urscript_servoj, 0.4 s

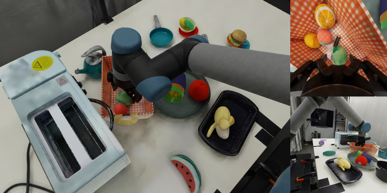R joints -185 -51 85 -128 -84 72, 719 95 46, 7 9 -99, -97 -22 -9, 80. Camera 410 249 677, 35 -30 -89, -65 -76 0
servoj([-3.2322, -0.8904, 1.4856, -2.2330, -1.4668, 1.2615])
rq_move(14)

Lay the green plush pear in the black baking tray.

servoj([-3.2306, -0.8802, 1.4879, -2.2388, -1.4672, 1.2634])
rq_move(13)
